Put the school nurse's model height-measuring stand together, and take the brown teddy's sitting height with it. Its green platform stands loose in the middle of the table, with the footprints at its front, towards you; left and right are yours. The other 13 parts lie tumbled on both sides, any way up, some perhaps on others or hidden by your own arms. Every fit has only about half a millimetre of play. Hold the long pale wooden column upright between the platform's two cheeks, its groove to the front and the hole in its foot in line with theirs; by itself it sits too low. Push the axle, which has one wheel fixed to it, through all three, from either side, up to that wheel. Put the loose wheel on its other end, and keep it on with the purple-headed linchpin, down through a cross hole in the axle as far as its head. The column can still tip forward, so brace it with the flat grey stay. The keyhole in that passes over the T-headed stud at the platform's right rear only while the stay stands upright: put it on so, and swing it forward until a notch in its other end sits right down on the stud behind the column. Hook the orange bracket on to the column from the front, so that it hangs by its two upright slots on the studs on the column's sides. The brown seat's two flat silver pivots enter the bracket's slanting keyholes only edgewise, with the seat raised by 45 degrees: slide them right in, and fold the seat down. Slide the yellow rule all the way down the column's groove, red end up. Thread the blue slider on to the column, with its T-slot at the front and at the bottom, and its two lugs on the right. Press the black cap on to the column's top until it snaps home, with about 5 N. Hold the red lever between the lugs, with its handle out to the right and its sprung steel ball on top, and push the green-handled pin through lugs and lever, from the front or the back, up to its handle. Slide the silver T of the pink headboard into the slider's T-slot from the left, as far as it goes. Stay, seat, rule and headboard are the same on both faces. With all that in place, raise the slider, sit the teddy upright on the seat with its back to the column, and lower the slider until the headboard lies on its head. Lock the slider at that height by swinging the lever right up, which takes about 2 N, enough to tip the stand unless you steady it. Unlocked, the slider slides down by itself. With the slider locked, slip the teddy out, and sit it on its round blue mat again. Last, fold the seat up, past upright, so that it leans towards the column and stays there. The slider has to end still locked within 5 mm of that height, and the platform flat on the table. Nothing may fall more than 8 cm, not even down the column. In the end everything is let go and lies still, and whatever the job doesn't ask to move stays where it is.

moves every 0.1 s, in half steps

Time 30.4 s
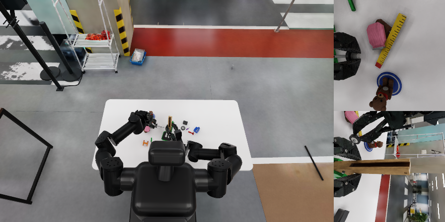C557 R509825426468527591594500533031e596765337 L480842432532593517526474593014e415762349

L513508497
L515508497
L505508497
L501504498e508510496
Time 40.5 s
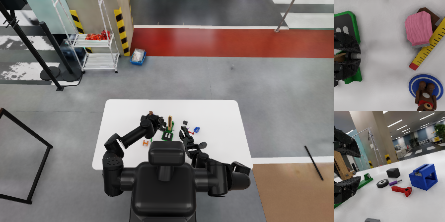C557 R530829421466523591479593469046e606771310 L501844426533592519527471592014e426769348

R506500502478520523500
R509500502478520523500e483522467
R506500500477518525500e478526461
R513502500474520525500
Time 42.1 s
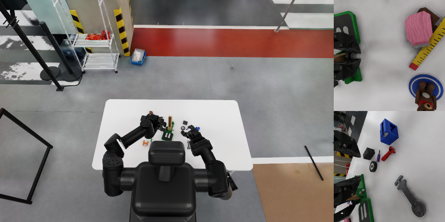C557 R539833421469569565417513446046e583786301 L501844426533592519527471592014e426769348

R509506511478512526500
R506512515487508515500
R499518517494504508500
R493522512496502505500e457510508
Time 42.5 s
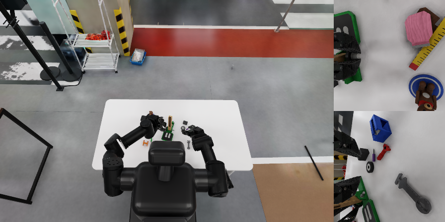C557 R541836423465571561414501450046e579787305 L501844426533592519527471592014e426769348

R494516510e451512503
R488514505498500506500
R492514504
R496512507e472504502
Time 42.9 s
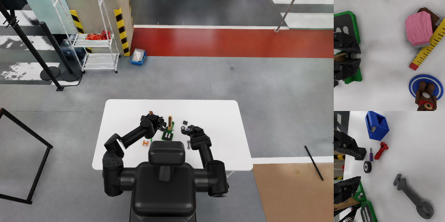C557 R540839425464571560414499449046e573788306 L501844426533592519527471592014e426769348

R494512508e467506501
R491512505
R496506502
hold
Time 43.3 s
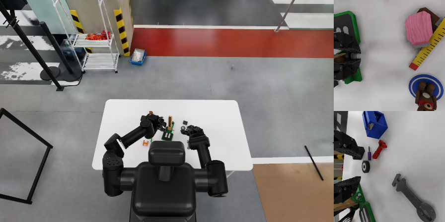C557 R539841425463571560414498450046e569789306 L501844426533592519527471592014e426769348

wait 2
R498508506501496498500
R497518510501492498500
R499516504498494499500
R497514503498494499500
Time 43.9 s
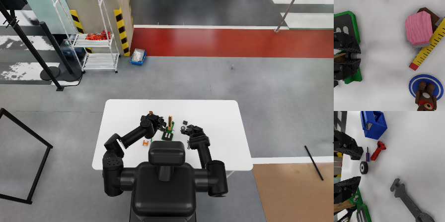C557 R539843427462571559415499447046e570788308 L501844426533592519527471592014e426769348

R493514505500492497500
R493518505500492497500
R496510502e493500505
R496508502e487502503
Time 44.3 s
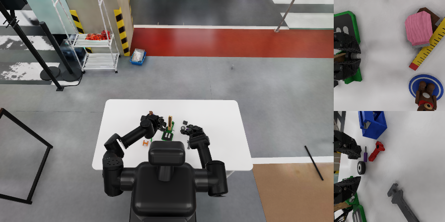C557 R538845428461572558418500443046e570788309 L501844426533592519527471592014e426769348

R491508505
R493508505
R495506506
R496506505
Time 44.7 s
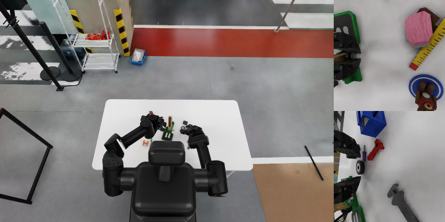C557 R537846429460572558418500443046e569788310 L501844426533592519527471592014e426769348

R497504500
R496502499500500500460
R496500499500500500460
R497500497500500500461
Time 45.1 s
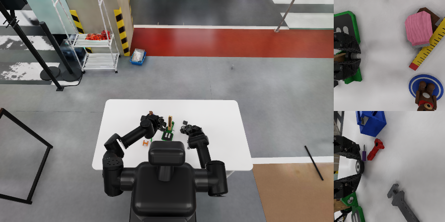C557 R537846429460571558418500443035e569788310 L501844426533592519527471592014e426769348

R498502499500500500466
R498502499500500500466
R498502499500500500466
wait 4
R501488498
R503474500
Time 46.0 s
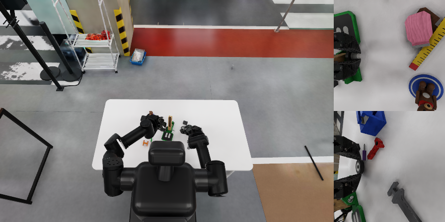C557 R536845428460572557417499444035e569788310 L501844426533592519527471592014e426769348

R503454500504500495490
R504442501506500492490
R500446500514500483490
R503454500519500474490
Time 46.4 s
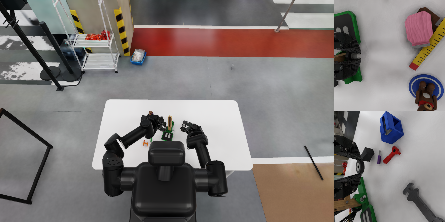C557 R538836429468571563417511445035e570788308 L501844426533592519527471592014e426769348

R495462493520498470490
R495462496521498468490
R494464495523498470490e527496486
R494464495523498470490e532496490
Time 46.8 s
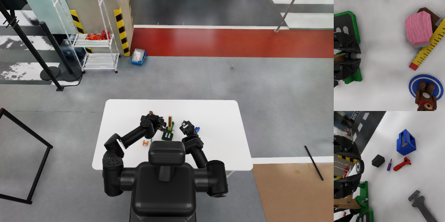C557 R537828428484565574423538449035e572789304 L501844426533592519527471592014e426769348

R495464493521496468490
R491464495523496470490
R493466496523496470490
R494468495521494468490
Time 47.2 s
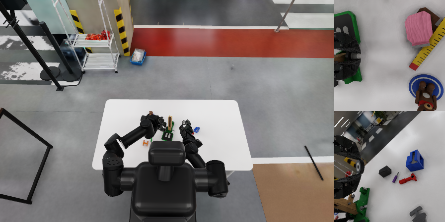C557 R537821428496554584435562456035e575788303 L501844426533592519527471592014e426769348

R494470495521492468490e527494502
R495470496524492468490
R497470497524492468490
R495474496521492468490
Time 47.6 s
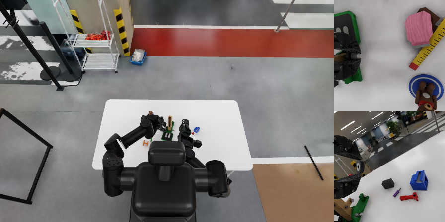C557 R536814427502539592454582466035e579787302 L501844426533592519527471592014e426769348

R497474497521492468490
R497472500523492470490
R497478500521490468490
R498480499521490468490
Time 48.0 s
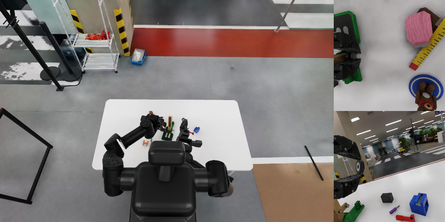C557 R535809427504525597472593477035e582786303 L501844426533592519527471592014e426769348

R498482499521490468490
R498484499521488468490
R498486499521488468490
R501488498520488467490
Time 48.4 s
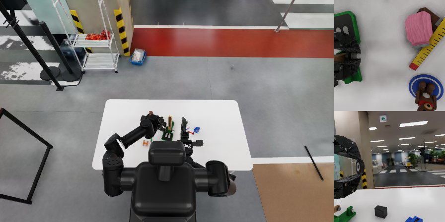C557 R534804426499507600497600493035e587784304 L501844426533592519527471592014e426769348

R498490499519486469490
R500490500521486468490
R501492498521486468490e523490501
R501496498519486469490
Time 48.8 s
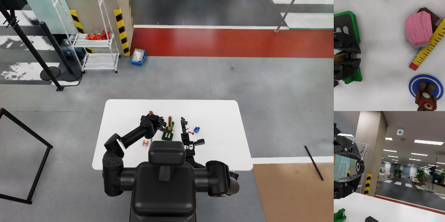C557 R533802425488493599519598509035e592782305 L501844426533592519527471592014e426769348

R504500498517486467490
R503500500517484467490
R503500500519482469490
R503502500519484469490
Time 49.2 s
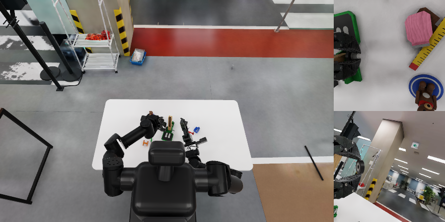C557 R532802424474484595538589525035e597778307 L501844426533592519527471592014e426769348

R504506501517484467490
R502506501514482468490
R504508501515482466490
R503510500517482467490e521484510
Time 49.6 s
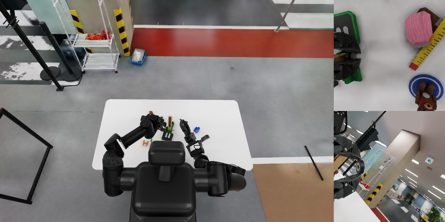C557 R530803423457481588552575541035e601775310 L501844426533592519527471592014e426769348

R504514501514480468490
R507512504513482469490
R509512505514482468490
R502518501511480468490
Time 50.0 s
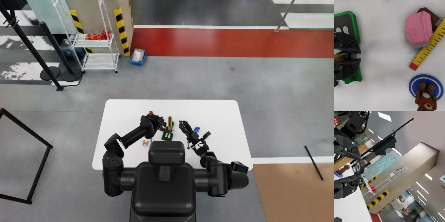C557 R529806422441484579559558556035e605771313 L501844426533592519527471592014e426769348

R506520502510480466490
R506518502510480466490
R506522502509480468490
R505522504509480468490
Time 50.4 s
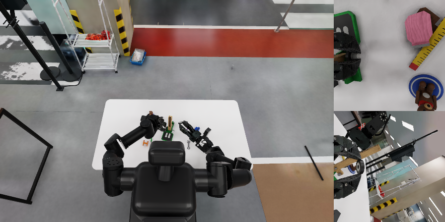C557 R528812421427495568561540568035e608767317 L501844426533592519527471592014e426769348

R505524504507478467490
R506524502507480467490
R507526504507480467490e511480517
R505528504504480467490
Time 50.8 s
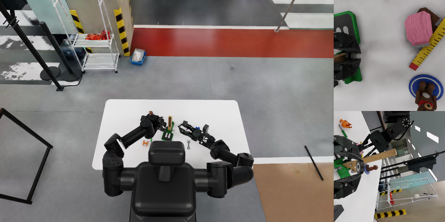C557 R527819419417512555556524579035e611762321 L501844426533592519527471592014e426769348

R508524509503482469490
R506522508503480469490
R505528504500480466490
R505528507500482466490
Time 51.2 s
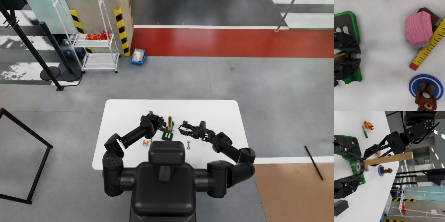C557 R528825419415529544549513586035e612758326 L501844426533592519527471592014e426769348

R502526504500480466490
R499526502499480467490
R497526503499482467490
R495528503496482468490
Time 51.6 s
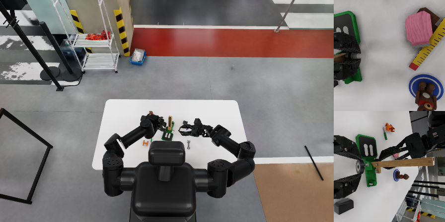C557 R528834418421554530537503593035e611753332 L501844426533592519527471592014e426769348

R493526502494484469490
R495524503494486469490
R493510502497490482490
R486504507499494492490e487506512
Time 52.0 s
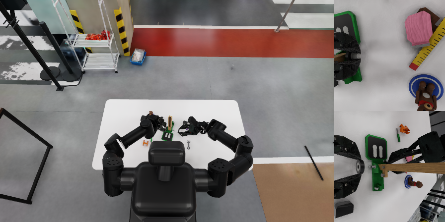C557 R527839418429568521529501596035e608751338 L501844426533592519527471592014e426769348

R489512507499496492490e485510508
R488510508
R491506508501498496490
R492506509
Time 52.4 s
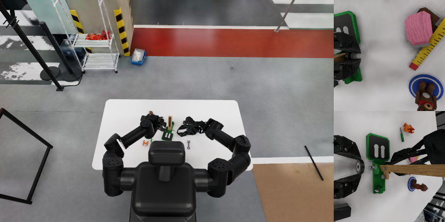C557 R526842418432571519528500596035e606753339 L501844426533592519527471592014e426769348

R488504508
R491506508
R494504508
R498500506
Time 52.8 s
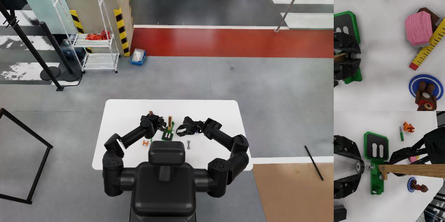C557 R524843419432571519527500596035e604753341 L501844426533592519527471592014e426769348

R499498504
R502498504
R502498504
R500498503
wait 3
R495500503500502500490
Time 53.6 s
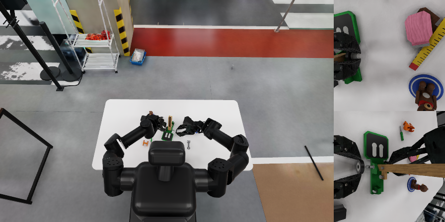C557 R524843419432571519528500596035e604754341 L501844426533592519527471592014e426769348

R491502505500504500490
R486500504
R489498501
R494498500
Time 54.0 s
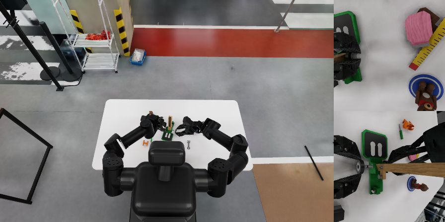C557 R522844420433571520529500596035e603754341 L501844426533592519527471592014e426769348

R496498502
R496498502
hold
hold
